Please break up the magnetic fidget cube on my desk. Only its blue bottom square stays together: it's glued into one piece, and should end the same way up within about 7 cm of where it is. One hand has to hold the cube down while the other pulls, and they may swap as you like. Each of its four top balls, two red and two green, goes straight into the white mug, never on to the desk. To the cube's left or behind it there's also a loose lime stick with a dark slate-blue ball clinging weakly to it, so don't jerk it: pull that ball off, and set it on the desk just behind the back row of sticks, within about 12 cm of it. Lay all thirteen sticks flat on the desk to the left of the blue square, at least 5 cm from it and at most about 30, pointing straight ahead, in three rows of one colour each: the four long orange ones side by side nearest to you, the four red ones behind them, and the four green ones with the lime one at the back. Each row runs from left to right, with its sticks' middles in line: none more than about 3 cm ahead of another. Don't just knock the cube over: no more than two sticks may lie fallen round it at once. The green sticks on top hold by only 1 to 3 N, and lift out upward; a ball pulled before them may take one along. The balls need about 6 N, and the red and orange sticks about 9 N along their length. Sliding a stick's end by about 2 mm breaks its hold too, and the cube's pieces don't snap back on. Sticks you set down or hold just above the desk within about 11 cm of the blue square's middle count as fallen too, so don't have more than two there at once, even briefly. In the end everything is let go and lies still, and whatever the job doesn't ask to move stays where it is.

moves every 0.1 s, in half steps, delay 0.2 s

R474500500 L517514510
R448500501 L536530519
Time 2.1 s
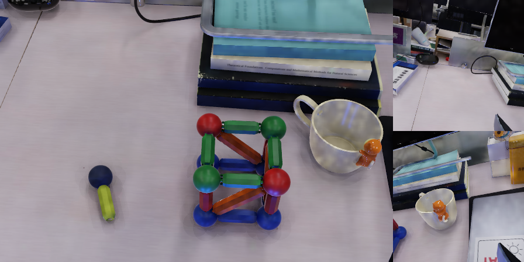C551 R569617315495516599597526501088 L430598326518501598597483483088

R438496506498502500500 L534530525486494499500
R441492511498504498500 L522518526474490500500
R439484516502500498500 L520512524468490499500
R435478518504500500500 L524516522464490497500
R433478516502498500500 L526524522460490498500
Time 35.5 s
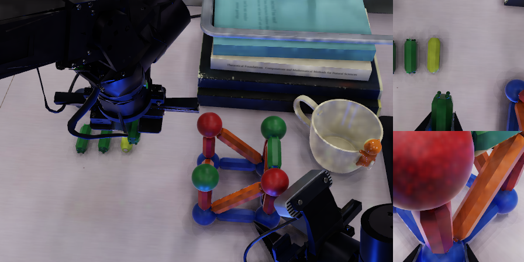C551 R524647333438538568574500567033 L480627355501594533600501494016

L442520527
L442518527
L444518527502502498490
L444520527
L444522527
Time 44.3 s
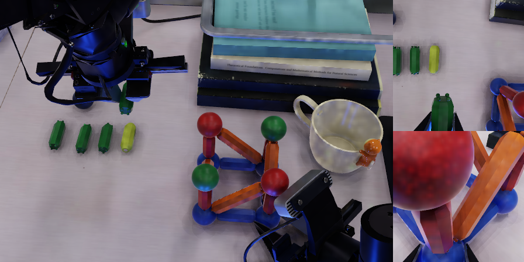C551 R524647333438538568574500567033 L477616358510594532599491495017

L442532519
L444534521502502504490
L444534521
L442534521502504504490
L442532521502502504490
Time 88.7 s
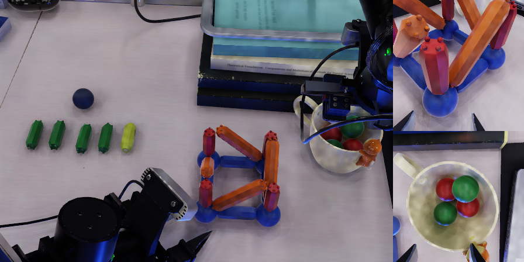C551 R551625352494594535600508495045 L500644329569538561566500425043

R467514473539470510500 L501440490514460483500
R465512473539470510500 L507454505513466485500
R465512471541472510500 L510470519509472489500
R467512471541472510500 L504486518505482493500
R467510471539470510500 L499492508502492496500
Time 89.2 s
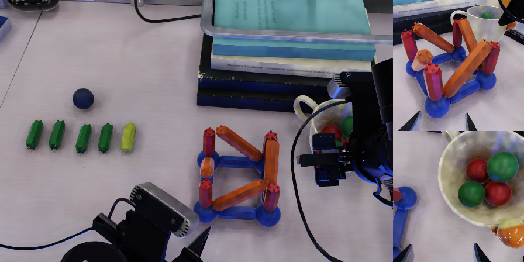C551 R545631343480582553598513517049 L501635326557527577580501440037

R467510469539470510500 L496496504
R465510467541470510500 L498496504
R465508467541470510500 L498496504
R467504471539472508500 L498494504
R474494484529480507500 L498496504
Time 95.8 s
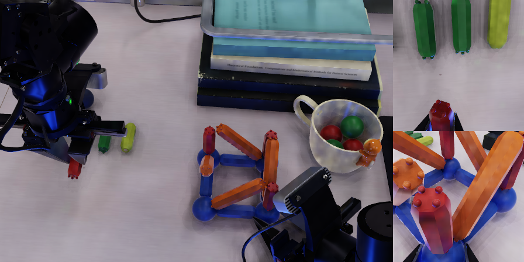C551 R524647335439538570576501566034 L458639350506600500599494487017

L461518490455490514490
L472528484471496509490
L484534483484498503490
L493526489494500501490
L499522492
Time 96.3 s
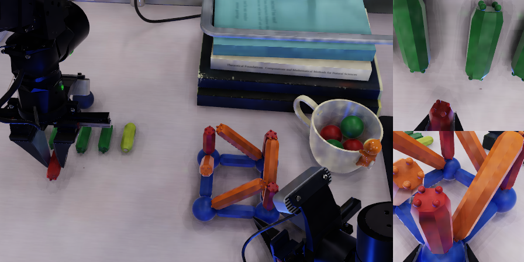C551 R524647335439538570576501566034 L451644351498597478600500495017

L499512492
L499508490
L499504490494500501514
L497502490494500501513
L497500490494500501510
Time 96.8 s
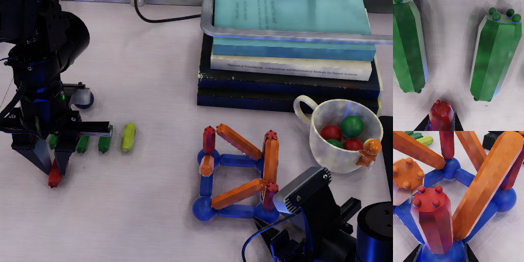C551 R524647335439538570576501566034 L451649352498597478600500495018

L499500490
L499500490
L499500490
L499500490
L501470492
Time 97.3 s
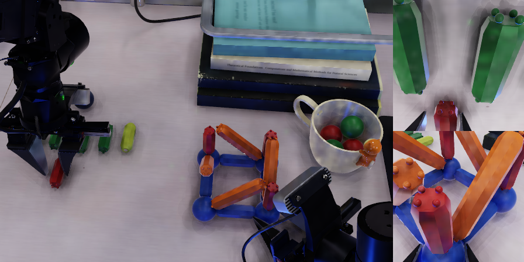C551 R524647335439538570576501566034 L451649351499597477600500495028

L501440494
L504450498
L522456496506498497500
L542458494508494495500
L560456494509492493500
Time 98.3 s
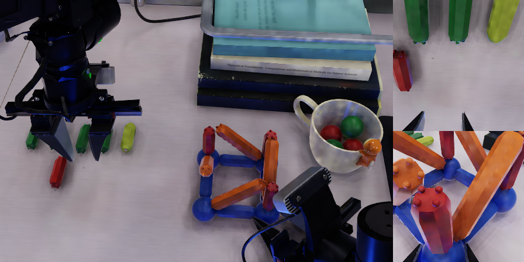C551 R524647334439538570575501566034 L465635348503598480600496499033

L570474502511488491500
L570474500511488491500
L570476500511490491500
L570478500511490493500
L570480500511488493500
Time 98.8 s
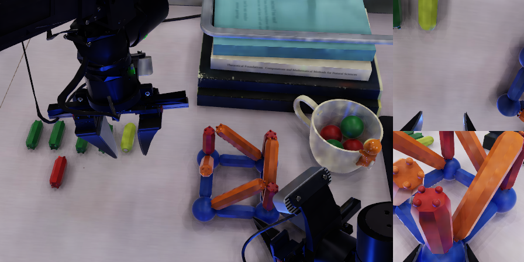C551 R524647334439538570575501566034 L481631347510599488599490505035

L564484500509488493500
L543488504508492495500
L535490505508492495500
L533490505508494495500
L532490503508494495500
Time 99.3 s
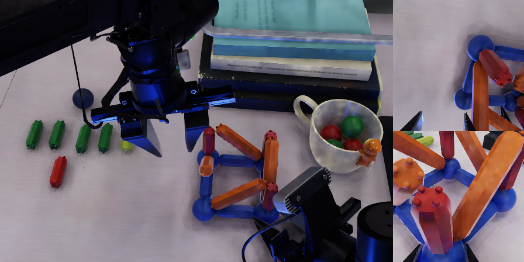C551 R524647334439538570575501566033 L496628346515599495598485510035

L526490504506496497500
L523492506506496497500
L514494505504496498500
L513498505504496500500
L513502507506496497500
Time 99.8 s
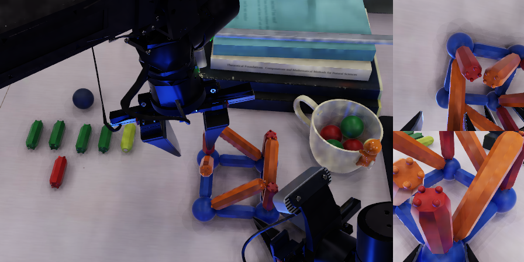C551 R524647334439538570575501566033 L501627345517598497598483512035

L514506505506498497500
L514504505506498497500
L511498505506498497500
L505498506
L503496506
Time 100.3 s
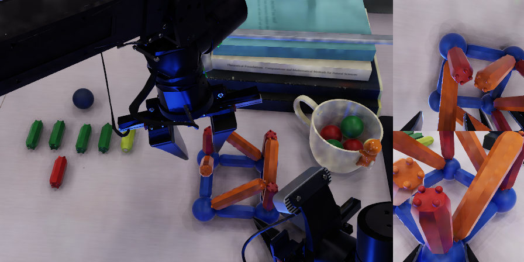C551 R524647334439538570575501566033 L504629345518598498598482513035

L503494506
L503494506
L503494506
L502494504
L502496502
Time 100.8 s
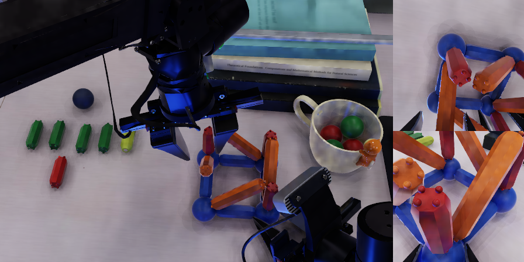C551 R524647334439538570575501566033 L504629346518598499598482513035

L500496502
L500496502
hold
hold
hold
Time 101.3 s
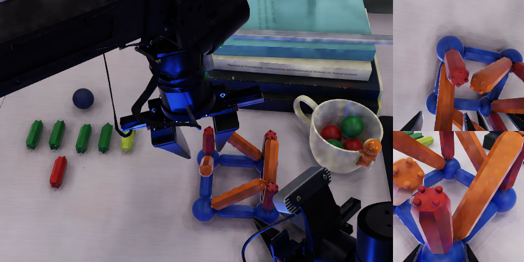C551 R524647334439538570575501566033 L504628346519598500597482513035

L504520500500502500500
L508542499500506500500
L510546499
L510540501
L508524499500502500465
L504514500500502502465
L502510500500502502480
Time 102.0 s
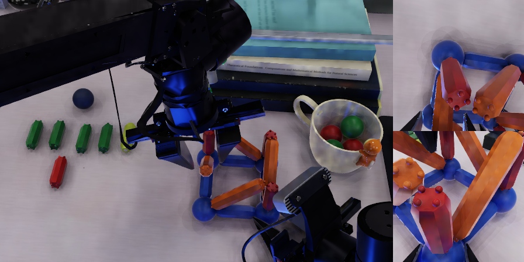C551 R524647334439538570575501566033 L505635346519598500598481512028

L502508500498500500484
L502508500498500500484
L502508500498500500484
L488508501
L474508500
L462506500
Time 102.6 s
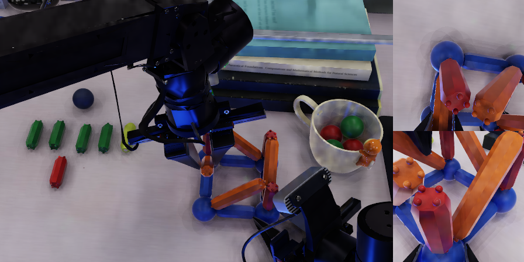C551 R524647335439538570575501566033 L505635346519598501598482511017

L450506499
L429504496509500511490
R504500502 L413502496522500516490
R511500507500506498490 L401504497532496521490
R517502512500510496490 L400504501538496521490
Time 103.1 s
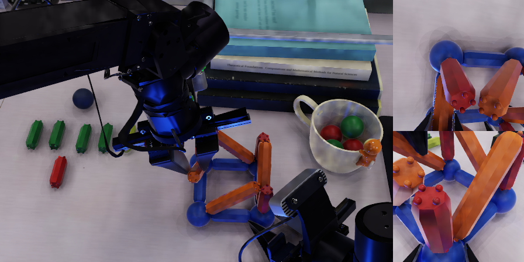C551 R522646333435537567572502569034 L500635343524597501597476507017

L433496494537502507490
R493502495 L445496487535504505490
R493502495 L443498487535504507490
R493502495 L440498485535504507490
R493502495 L441496487535504507490
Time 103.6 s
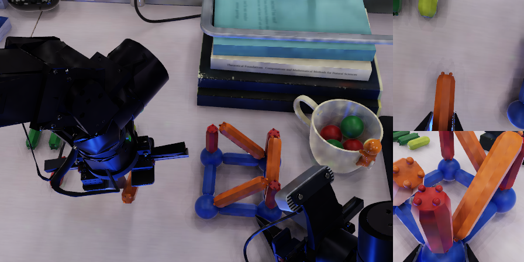C551 R525647335440538571577500564034 L479638339511596526599487504016

R493502495 L441496487535504507490
R495502494 L441496487535502507490
R498502496 L441496487537502507490
L441498487537504507490
L440502485535504507490
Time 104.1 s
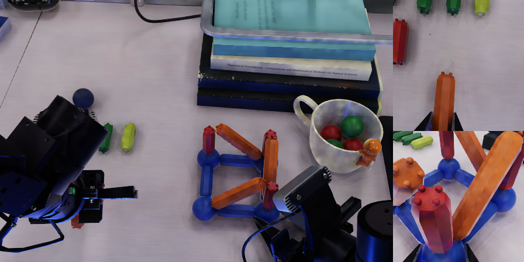C551 R524647335439538570575501566034 L464639333507587549600493498016

L445512489533502507490
L449520491533502507490
L470526499522502504490
L489528507512500501490
L501520510506498499490
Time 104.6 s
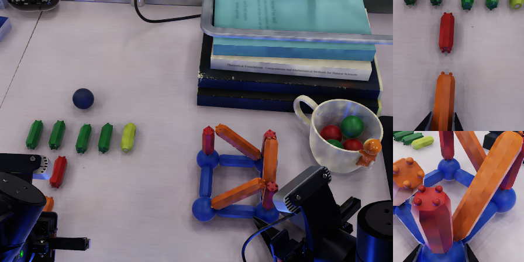C551 R524647335439538569575501566034 L450645327505573568600500493017

L501512508
L499506506
L498508502
L498508498500500500514
L496508496498500500513
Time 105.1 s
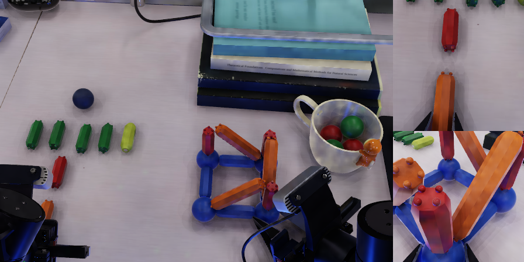C551 R524647334439538569575501566034 L450648329505570571600499494017

L495508494498500500510
hold
hold
hold
hold
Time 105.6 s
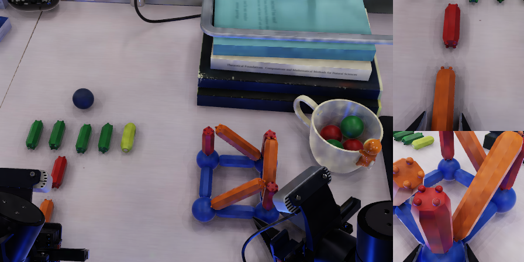C551 R524647334439538569575501566034 L450649329504571570600500494028

L502470502
L502442502
L521440508506510497500
L535460511510520499500
L554474519514528497500
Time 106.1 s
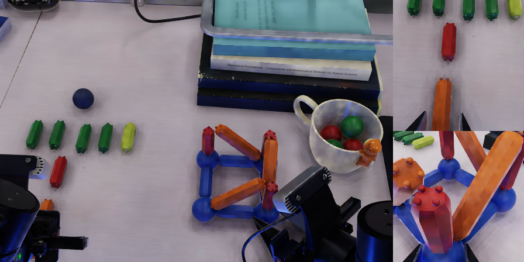C551 R524647334439538569575501566034 L451642330506569572600498494028

L565474528519530492500
L571478532521530490508
L571482532521530490508
L571484530521530490500
L571484528523530490500
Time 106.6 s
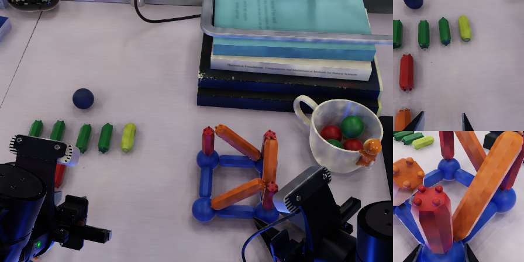C551 R524647334439538569575501566034 L463637335524561576596495473033

L571482528523530488500
L573480529523530488500
L573478531523530488500
L571476532525530488500
L571478528523530488500
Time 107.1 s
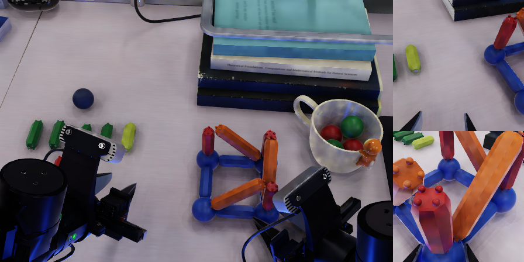C551 R524647334439538569575501566034 L480637341548546575586494449035

L565478526523528490500
L546480518517520492500
L536484515513516493500
L533486513511516493500
L533488513512514495500
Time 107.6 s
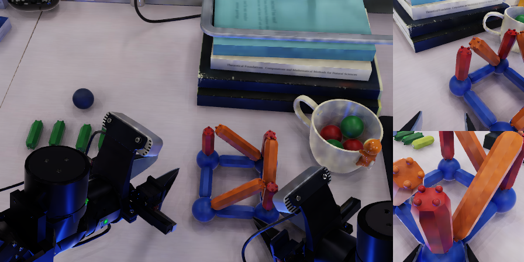C551 R524647334439538569575501566034 L492635346563534570576496435035

L529488509512512495500
L521490508510510495500
L519492506508508497500
L517492508506508497500
L515494509506506497500
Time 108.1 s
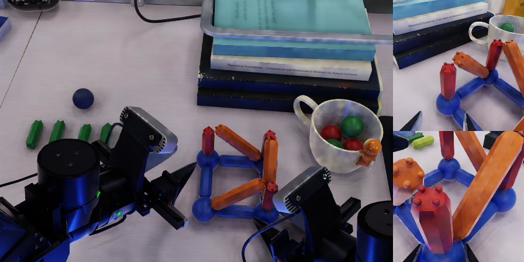C551 R524647334439538569575501566034 L498635349570528566569498428035

L515494509506506497500
L513492507506506497500
L508492503504504498500
L506494501
L504494502
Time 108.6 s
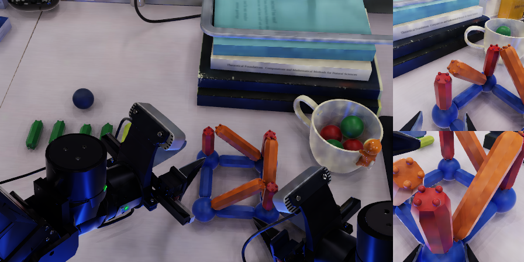C551 R524647334439538569575501566033 L500635351572526564567499426035

L504494502
L502494500
L502494500
L502494500
L502496500
hold
L516502517
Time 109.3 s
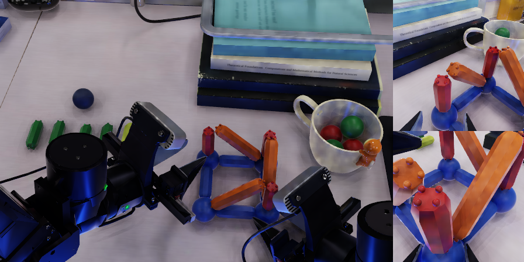C551 R524647334439538569575501566033 L501634351572525564566499425035

L529508535
L527514532
L522518520
L511512509498500500464
L502510504498500500464
L498506500498500500479
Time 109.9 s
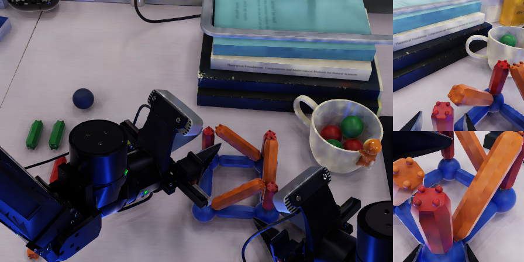C551 R524647334439538569575501566033 L506635357573523565566500425028

L498504500498500500485
L500504500498500500485
L500504498498500500485
L489504507
L477504514
L466504521
L455504530500494502490
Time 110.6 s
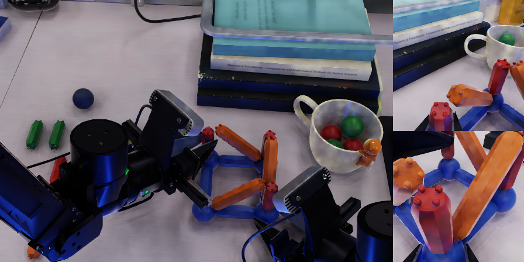C551 R524647334439538569575501566033 L506635357575523562564499423016

L445502535489484511490
R504500502 L435502538478472518490
R506498503 L427506539470464525490
R507498505 L447510509464476521490
R507500505 L463514487460484520490
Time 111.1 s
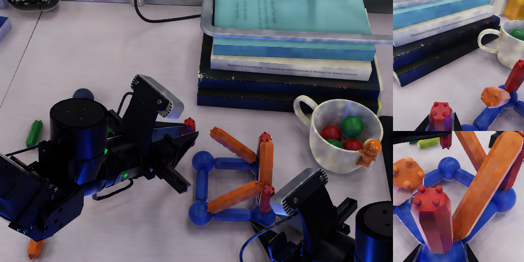C551 R523647334437538568574501568033 L496635363567535565571495429016

R505500506 L461514488460482520490
R504498504 L461514488460482520490
R502500504 L459512486460482520490
R502500504 L456512484460482520490
L456510484460482520490
